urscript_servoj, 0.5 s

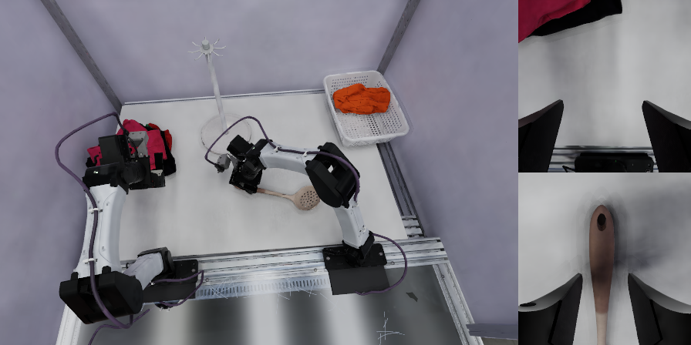R joints 47 120 87 -41 -8 -25, 285 15 25, 9 30 -95, 95 -30 -1, 46. L joints 7 62 61 -55 3 6, 249 327 191, 56 0 -83, -1 -100 -1, 83. Camera -162 9 932, 48 -3 -87, -8 -100 -1
servoj([0.8202, 2.1023, 1.5174, -0.7163, -0.1316, -0.4319]) # right
rq_move(115) # right
servoj([0.1135, 1.0773, 1.0562, -0.9664, 0.0598, 0.1130]) # left
rq_move(2) # left

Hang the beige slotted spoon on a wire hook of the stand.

servoj([0.8207, 2.1207, 1.4748, -0.6623, -0.1316, -0.4271]) # right
rq_move(116) # right
rq_move(0) # left
